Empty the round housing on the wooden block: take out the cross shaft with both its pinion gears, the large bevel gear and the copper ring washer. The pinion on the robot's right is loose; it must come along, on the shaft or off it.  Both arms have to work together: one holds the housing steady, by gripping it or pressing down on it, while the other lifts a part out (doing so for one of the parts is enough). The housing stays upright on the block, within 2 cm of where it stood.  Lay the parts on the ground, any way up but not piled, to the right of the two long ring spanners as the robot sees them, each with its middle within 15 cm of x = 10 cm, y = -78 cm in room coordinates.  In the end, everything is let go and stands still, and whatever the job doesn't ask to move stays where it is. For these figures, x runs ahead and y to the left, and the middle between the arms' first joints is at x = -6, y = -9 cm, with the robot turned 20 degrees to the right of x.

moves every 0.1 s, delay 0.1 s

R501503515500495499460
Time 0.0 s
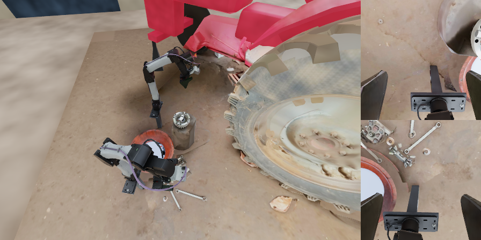C553 R484687300547588493483501401087 L514687482548587492484500401087

R503507529499490499460
R502507533499489498474
R501502536498489495500
R501499536498491493500
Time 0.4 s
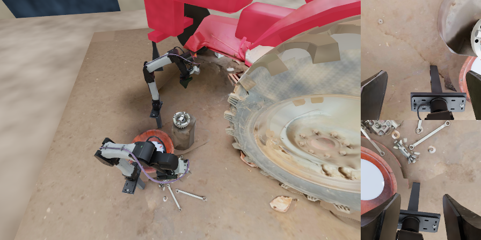C553 R485691308545590499495502400047 L514687482548587492484500401087

R502500539498490493500
R503502540499490494500
R505503539499490494500
R505503538499491494500
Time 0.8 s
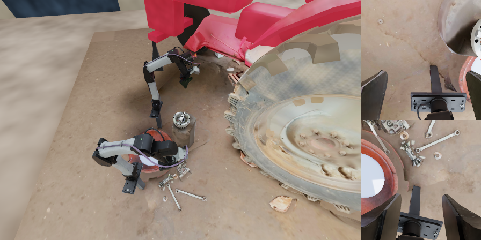C553 R486693322547588505511500401046 L514687482548587492484500401087

R505503539499491494500
R505502539499491493500
R504502538499491493500
R505502538500491493500
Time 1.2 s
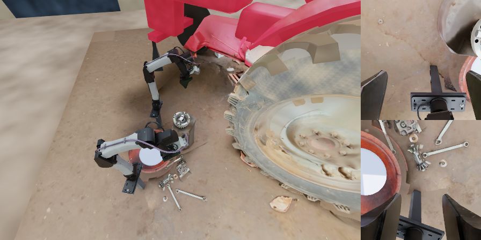C553 R487697336547588512527498404046 L514687482548587492484500401087

R506502539500491493500
R506502538500491493500
R507504540500490494500
R509507540500490495500
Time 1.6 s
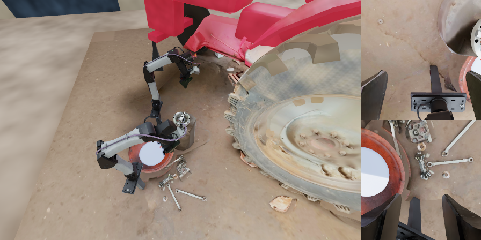C553 R487699351549585519543496410046 L514687482548587492484500401087

R510510541499491496500
R510512542499491497500
R510512543499490496500
R510511541500490496500
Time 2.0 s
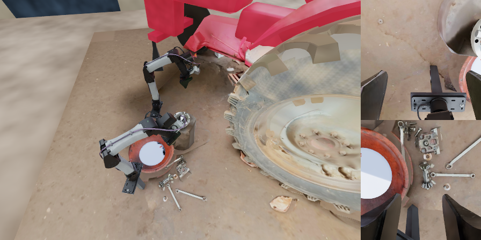C553 R488702365547584525555494417046 L514687482548587492484500401087

R510510542500490496500
R511511543499489496500
R511510543499489496500
R512507545499488494500
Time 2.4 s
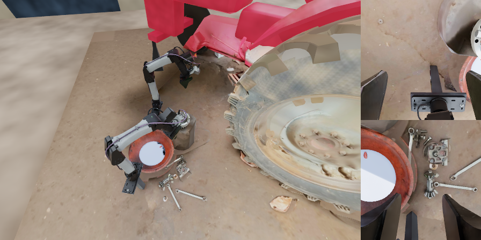C553 R489709378544585529565493424046 L514687482548587492484500401087

R513502546501488493500
R513499546501487492500
R513501546501487493500
R513503547501487494500
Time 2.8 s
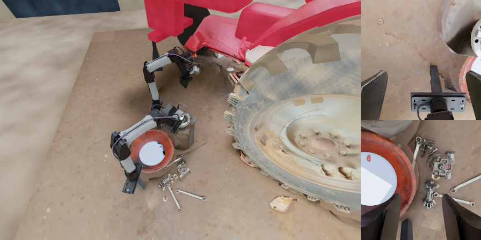C553 R490712390542584533573490432046 L514687482548587492484500401087

R512504547501488494500
R511505548501487495500
R510505549501487495500
R510504548502487495500
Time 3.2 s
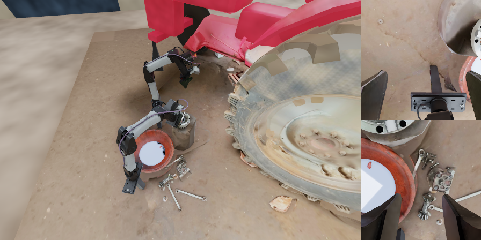C553 R493716403540584537580487442046 L514687482548587492484500401087

R510506548502488496500
R509507547502488496500
R508507544502489497500
R505508539502490498500
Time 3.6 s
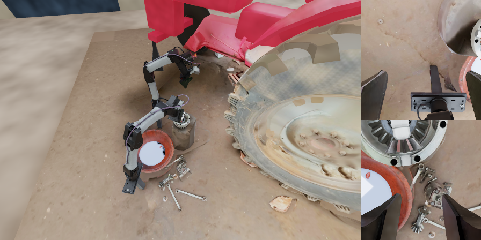C553 R496720416539583540586484451046 L514687482548587492484500401087

R504506534502492498500
R504504529502493498500
R503503526502494499500
R502502521502495499500
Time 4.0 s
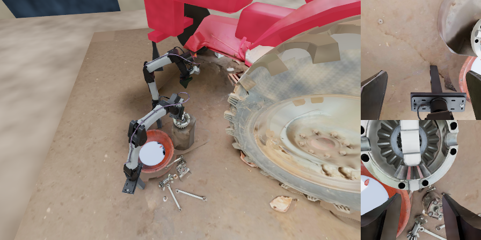C553 R498723424537582542588482457046 L514687482548587492484500401087

R501503518502496500500
R500504516501496500500
R500504517502496500500
R499504517501496500500
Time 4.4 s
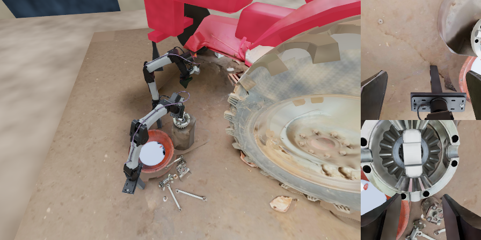C553 R499724427537582543589482458046 L514687482548587492484500401087

R499505516501497501500
R500503516502497500500
R498504511501497501500
R498503508
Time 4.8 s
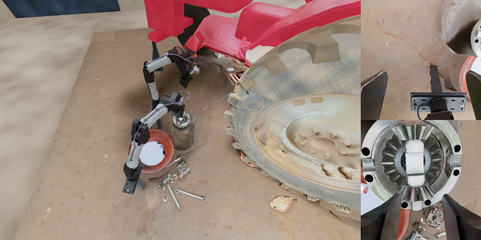C553 R499725430537582544589482458046 L514687482548587492484500401087

R498502508
R498502508
R498502508
R497502508
R497502506
R497502504
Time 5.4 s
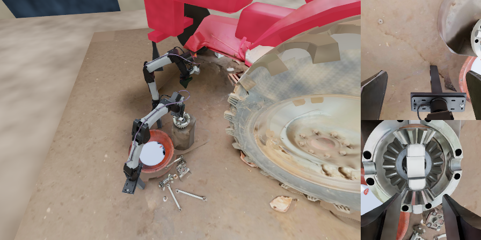C553 R500725431537581545590482459046 L514687482548587492484500401087

R498501502
hold
hold
hold
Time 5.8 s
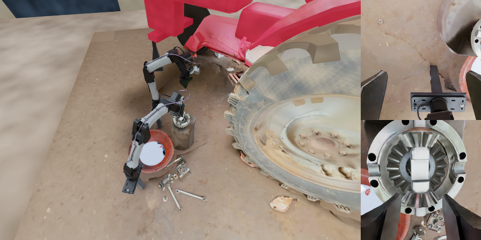C553 R499725432536581546590483461046 L514687482548587492484500401087

R501504502
R502508505
R503512506
R503516505
R504515505
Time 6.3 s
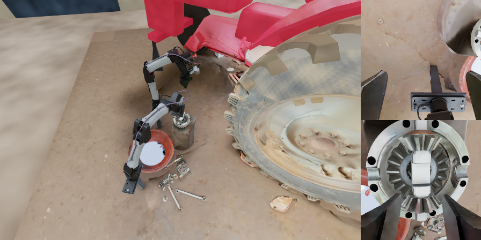C553 R499728433535582545591483461046 L514687482548587492484500401087

R506515506
R506517506
R506522505
R506523504
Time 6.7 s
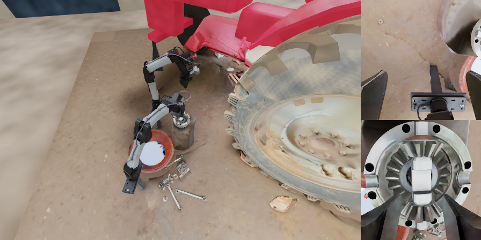C553 R500731435535582545590483461046 L514687482548587492484500401087

R506522504
R506519504
R506517503
R505515502
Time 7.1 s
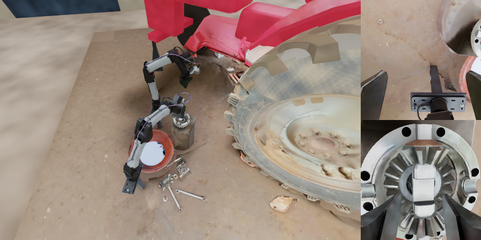C553 R501735436535582545591483461046 L514687482548587492484500401087

R505514501
R504511500500500500487
R504510500500500500487
R504509499500501500492
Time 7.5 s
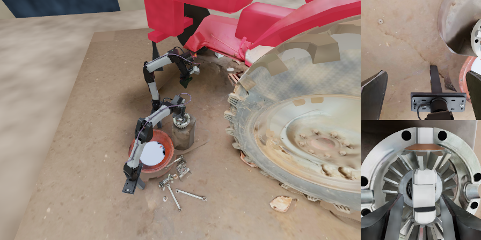C553 R501737436535582545591483461037 L514687482548587492484500401087

R504507499
R503507499
R503507499
R502507499500501500467
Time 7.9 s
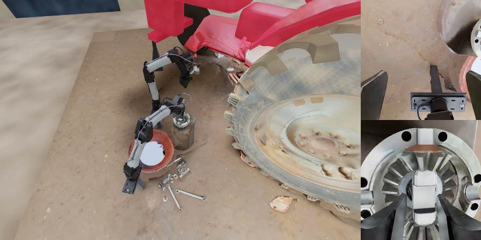C553 R502737437535582546591483462033 L514687482548587492484500401087

R502506499500501500467
R499505499500500501476
R499505499500500501476
R499505499500500501476
R499501501501500500490
R500497502
R502492504502500499490
R503487505503500498490
R503481505504500498490
R503476505504500498490
R504469505504500498490
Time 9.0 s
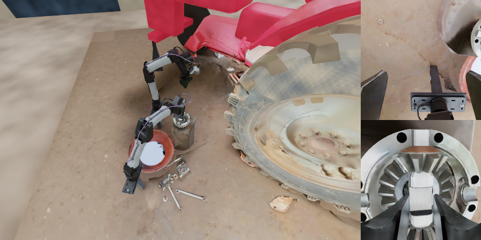C553 R503738436536581546590482461026 L514687482548587492484500401087

R503462506504500498490
R503456505504500497490
R502449505505500496490
R503450504507501495490
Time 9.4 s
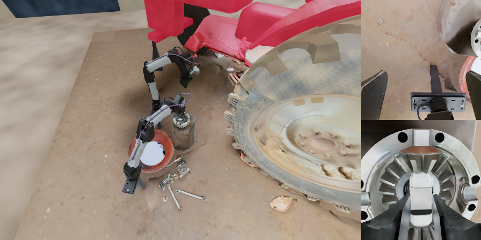C553 R502737436533584543591483462024 L514687482548587492484500401087

R504451504508501495490
R504453505509501494490
R505453506509501494490
R505454507509501494490
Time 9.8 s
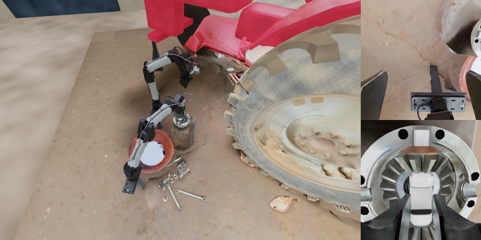C553 R502736436532585542591484462024 L514687482548587492484500401087

R505454507509501494490
R506457507509501493490
R505466505508501494490
R504473503506501495490
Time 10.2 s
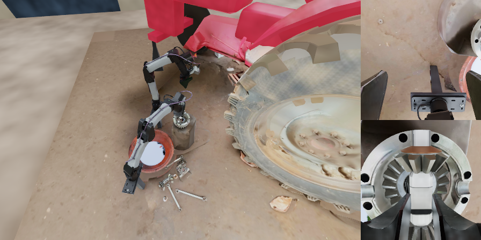C553 R502732437533584544591484462024 L514687482548587492484500401087

R504474503506501495490
R504474503506500495490
R503476503506500496490
R503481504505500496490
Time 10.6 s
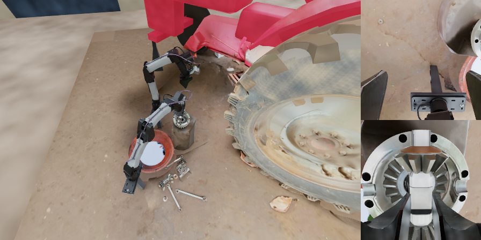C553 R502729437534582545591483461024 L514687482548587492484500401087

R503492504503500498490
R503503503
R503509502
R502510501
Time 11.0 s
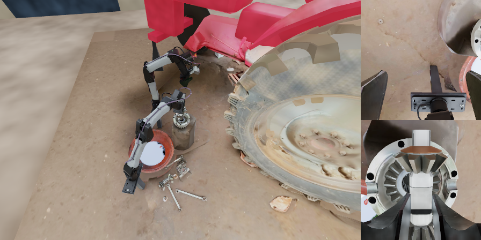C553 R503723437537579549590482460024 L514687482548587492484500401087

R501510502
R501510502
R501509502
R502509501
R501510501
R500513500
R500513500497500501490
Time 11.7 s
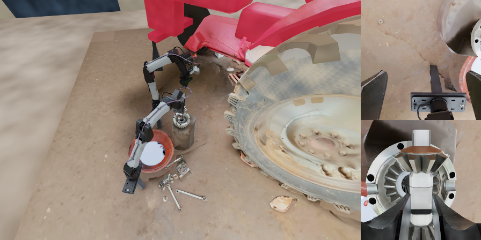C553 R503722438538578550590482460024 L514687482548587492484500401087

R500511500
R500506499
hold
R500498499
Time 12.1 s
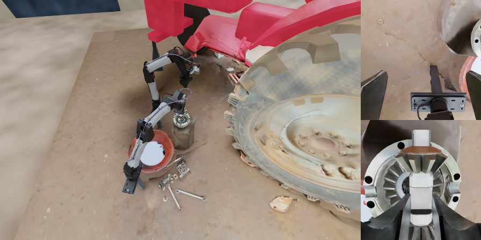C553 R503726438536580548590482461024 L514687482548587492484500401087

R500498499
R502498484500503500490
R505499469499507501490
R504498464499507501490
R508484455501510500490
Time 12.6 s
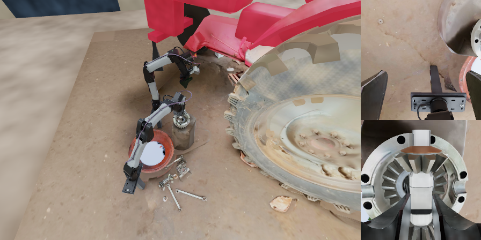C553 R503732436535582545590484460023 L514687482548587492484500401087

R512472450502512497490
R513477439500514499490
R511480453500512498490
R508481459501511498490
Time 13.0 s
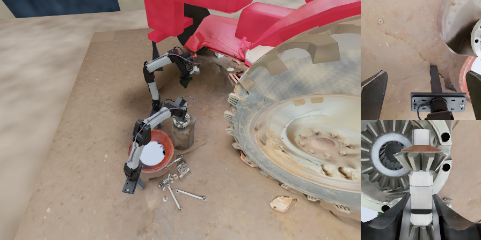C553 R506732420537584539586485450023 L514687482548587492484500401087

R505482461502510497490
R503485453502511498490
R502485459501509499490
R505487455500511499490
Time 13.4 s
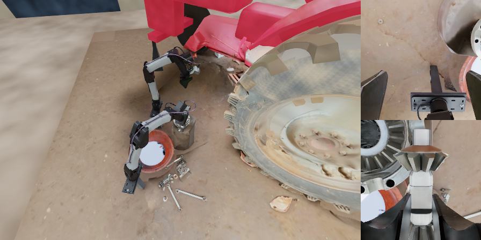C553 R507731410540584537582485444023 L514687482548587492484500401087

R506489454500511499490
R502491449499511499490
R500488458500509499490
R502486458501510498490
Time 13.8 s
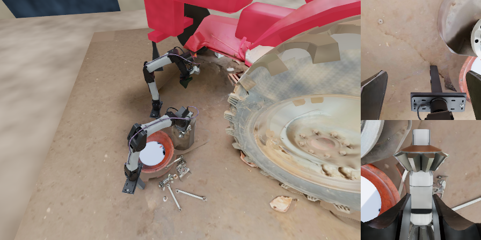C553 R509733397541586531576486437023 L514687482548587492484500401087

R503487458501510497490
R502491452500511498490
R500491459500509499490
R500493458500509499490
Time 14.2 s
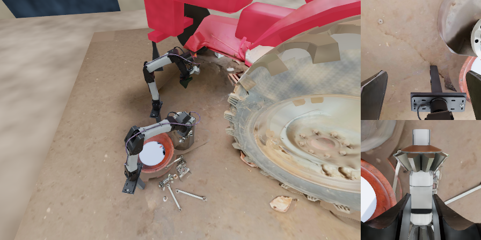C553 R511733387544585528571486431023 L514687482548587492484500401087

R499495458500509498490
R498497452499509499490
R498495461499507499490
R499495460499507499490
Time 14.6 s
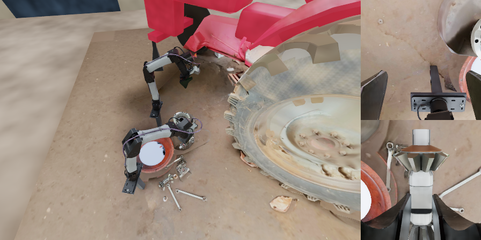C553 R512735375545586523564486425023 L514687482548587492484500401087

R498497460500507498490
R496500454499507499490
R495499461499505499490
R496499462499504499490
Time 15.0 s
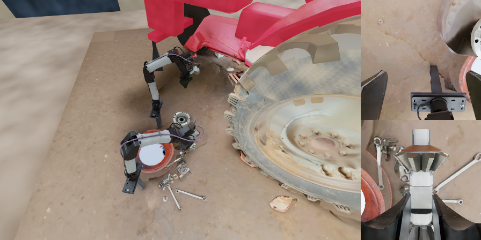C553 R514737361547586517556486418023 L514687482548587492484500401087

R495500462499504499490
R495502457499505499490
R494501464499504500490
R494502464499504500490
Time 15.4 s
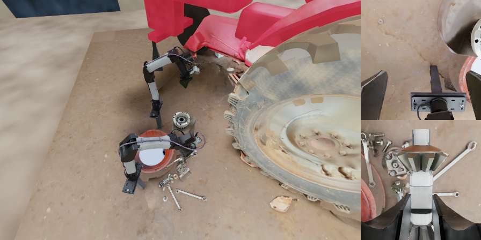C553 R515739349548587513549485414023 L514687482548587492484500401087

R494504464500503499490
R493506459500504499490
R492504466499503500490
R493503465499503500490
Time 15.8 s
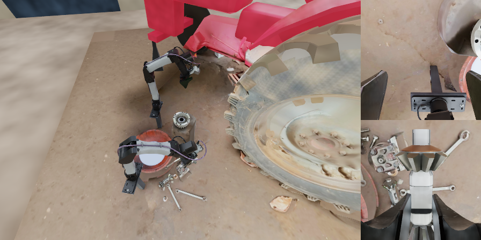C553 R515742339549587510544485411023 L514687482548587492484500401087

R494504466499503499490
R493508461499503499490
R491507467
R490507467499502500490
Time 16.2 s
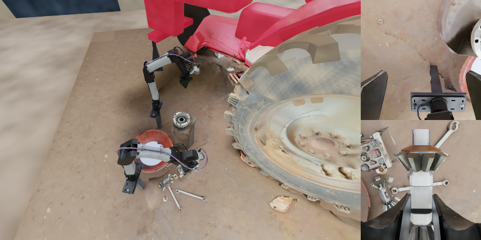C553 R516745328549587506538484409023 L514687482548587492484500401087

R492508467500502500490
R492511463500503500490
R492510470
R491514470500502501490
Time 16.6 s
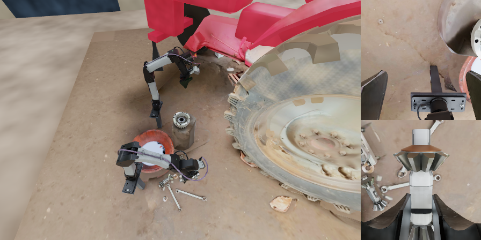C553 R516748316551586502532483407023 L514687482548587492484500401087

R490519471500501502490
R489524467501501502490
R489524473501501503490
R489527472501501504490
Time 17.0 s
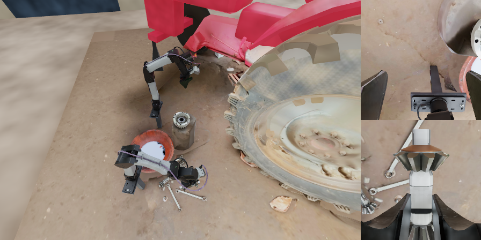C553 R515749305553585498526482405023 L514687482548587492484500401087

R489530473501500504490
R489533469502500504490
R489529475502500504490
R488529474501500503490
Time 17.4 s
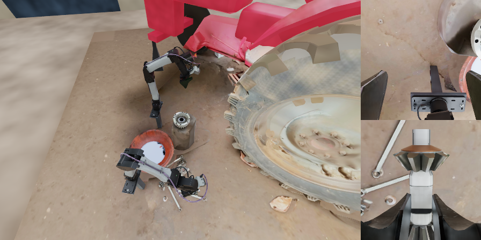C553 R514755292552585494520481404023 L514687482548587492484500401087

R489529475502500503490
R489532471502500502490
R489529478503499503490
R488529477502499502490
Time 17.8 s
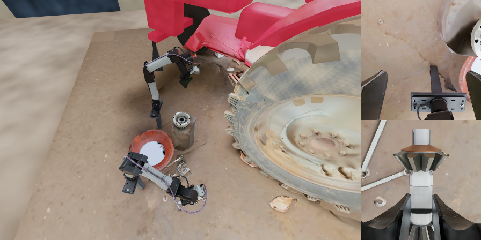C553 R513762281551585492516481403023 L514687482548587492484500401087

R490528477502499501490
R492530473503499500490
R491527479503499501490
R490527478503499501490
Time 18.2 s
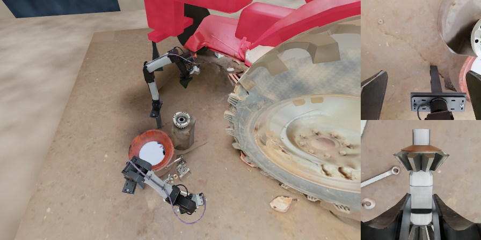C553 R510769271551586490512481403023 L514687482548587492484500401087

R494525477502498500490
R497526472502498498490
R498521477
R497521475502499498490
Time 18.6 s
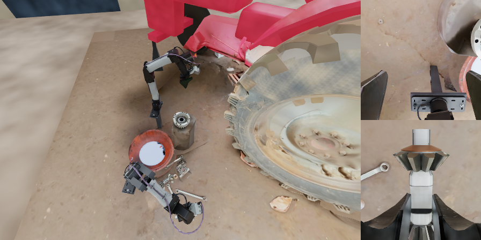C553 R508776262550586489509482402023 L514687482548587492484500401087

R497522475502498498490
R498526472503498497490
R496522479503498498490
R494524479503498499490 L496504495497502498460
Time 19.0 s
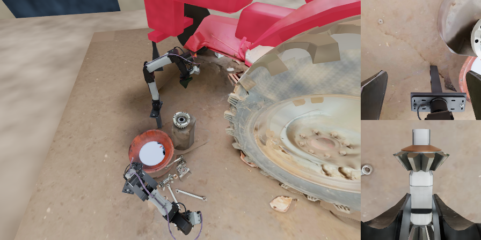C553 R507782252551585487506481402023 L514687482548587492484500401087

R494525480503497498490 L493508491494503497460
R496530476503497497490 L489510486491505495460
R495525482503497498490 L493501486491505492460
R493526482503497498490 L494500484489506489460
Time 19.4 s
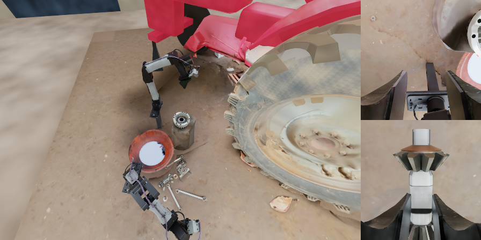C553 R505788244552584486504481402023 L511691480546588488482496402033

R494527482503497498490 L494502483488507488477
R496532478504497497490 L491508480486508489500
R496527484504497497490 L496502483489507490500
R493529485504497497490 L498501482488507489500
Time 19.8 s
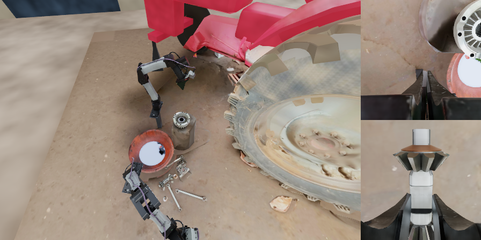C553 R503797234552584484501481402023 L506696475550583476477486404000

R493531486504497497490 L498503481487508488500
R495536483504496497490 L493509479486509488500
R496530489504496497490 L495502482489508489500
R494531491504496498490 L497500481488508488500
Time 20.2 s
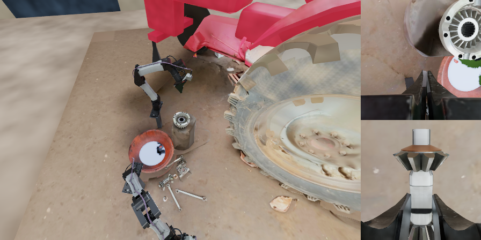C553 R501806225553583483500480402023 L503701470553577465472477407000

R495534492504497497490 L497503480487509487500
R498539490504496497490 L493509478486509488500
R496545492505497497490 L490511474484510487500
R493548496506497498490 L491511472482511485500
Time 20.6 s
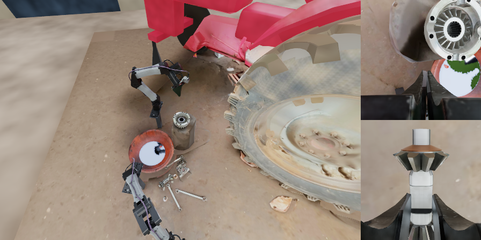C553 R500815219554582482498480402023 L499706465555569453465468412000

R494537503506496498490 L495505477485509487500
R496532507505496498490 L496505476484509486500
R499529510505495497490 L496508473483509486500
R503525509504495497490 L492518471482509487500
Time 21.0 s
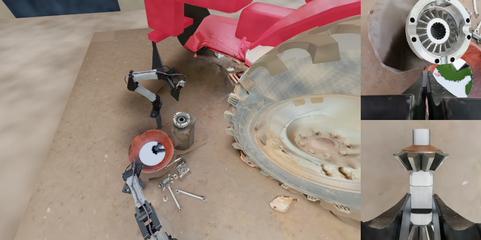C553 R498826217553583483498481402023 L495714459557557441455461420000

R502523510504495497490 L493518470482509487500
R500519511504496497490 L498516471483509487500
R500517512505496497490 L501515472485509487500
R500514511504496497490 L504510477489507489500
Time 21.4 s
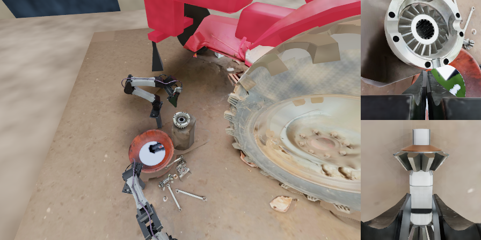C553 R499831216554582483498481402023 L492726452556545430448453428000

R500513511505496498490 L507506482491505490500
R498513513505496498530 L508496488494503491500
R497512515506496499530 L507491493495502492500
R496513517506496499526 L505488495496502493500
